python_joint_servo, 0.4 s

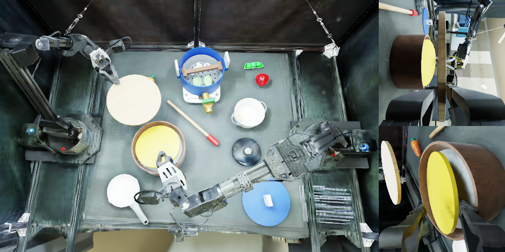R joints 26 42 -27 -57 77 10, -80 100 113, 70 42 -58, -48 -33 -81, 44. L joints 84 20 33 -56 108 59, 175 282 153, -71 -70 -6, -3 -5 100, 9. Camera -211 12 924, 29 1 -96, 2 -100 0
right.servo_j([0.445, 0.742, -0.475, -0.999, 1.349, 0.169])
right.gripper.move(0.044)
left.servo_j([1.471, 0.346, 0.569, -0.982, 1.880, 1.029])
left.gripper.move(0.009)

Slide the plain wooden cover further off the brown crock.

right.servo_j([0.347, 0.734, -0.626, -0.617, 1.366, -0.087])
left.gripper.move(0.000)
